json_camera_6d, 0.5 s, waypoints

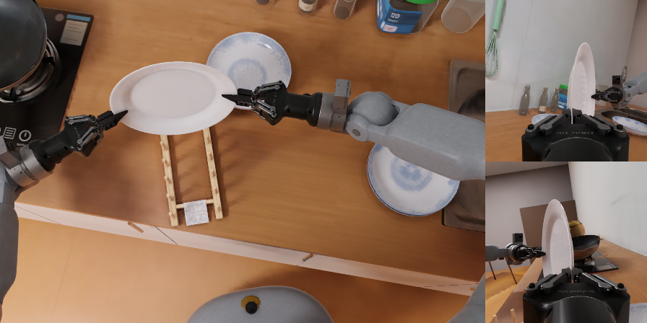R -33 -137 950, -98 -18 9, 19 -89 42, 4. L -243 -102 948, 87 -49 8, 48 77 -42, 3. Camera 1058, 0 -28 -96
{"right": {"position": [-0.033, -0.137, 0.950], "rotation": [-0.001, -0.430, -0.903, 0.195, -0.886, 0.422], "gripper": 0.004}, "left": {"position": [-0.243, -0.102, 0.948], "rotation": [-0.146, -0.402, -0.904, 0.477, 0.772, -0.420], "gripper": 0.003}}

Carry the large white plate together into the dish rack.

{"right": {"position": [-0.033, -0.123, 0.986], "rotation": [-0.005, -0.426, -0.905, 0.187, -0.889, 0.417], "gripper": 0.000}, "left": {"position": [-0.244, -0.086, 0.984], "rotation": [-0.142, -0.400, -0.905, 0.486, 0.768, -0.416], "gripper": 0.000}}
